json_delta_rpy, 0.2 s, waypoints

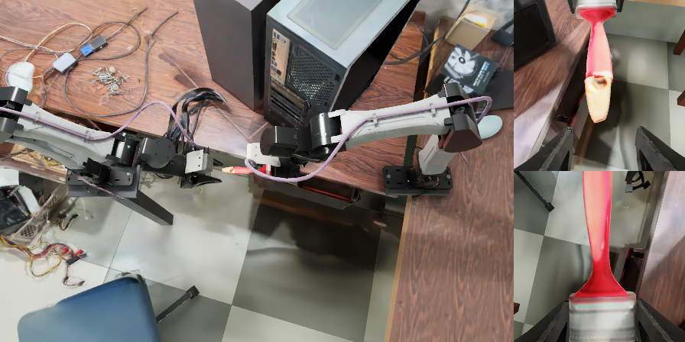R -18 -36 153, 0 41 -91, 100 -1 0, 43. L -22 110 133, -2 -88 -48, -100 2 0, 41. Camera -287 -6 979, 30 1 -95, 1 -100 -1

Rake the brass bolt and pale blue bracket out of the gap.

{"right": {"position": {"x": 0.0, "y": -0.1, "z": -0.2}, "grip": 0.42}, "left": {"position": {"x": -2.2, "y": -39.7, "z": 15.7}, "rotation": {"roll": -5.0, "pitch": 1.3, "yaw": 0.1}, "grip": 0.45}}
